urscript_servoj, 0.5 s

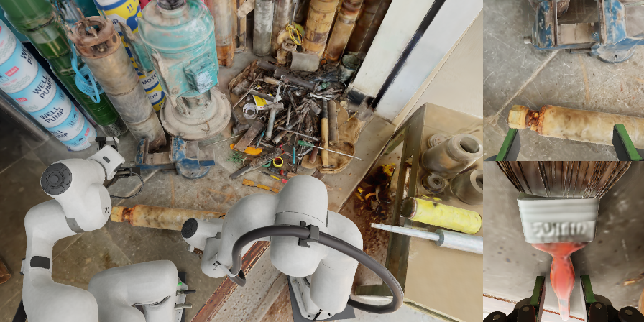R joints 62 15 8 -145 -6 142 2, 128 43 17, -8 -30 -95, 97 -25 0, 33. L joints 5 -63 7 -160 2 127 11, 351 365 403, 48 0 -87, 0 -100 -1, 86. Camera -85 -25 1213, 48 -2 -88, -8 -100 -2
servoj([1.0800, 0.2695, 0.1420, -2.5290, -0.1056, 2.4788, 0.0290]) # right
rq_move(156) # right
servoj([0.0889, -1.0915, 0.1172, -2.7980, 0.0374, 2.2116, 0.1883]) # left
rq_move(0) # left

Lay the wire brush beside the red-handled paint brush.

servoj([1.0841, 0.2611, 0.1404, -2.5324, -0.1050, 2.4676, 0.0297]) # right
rq_move(157) # right
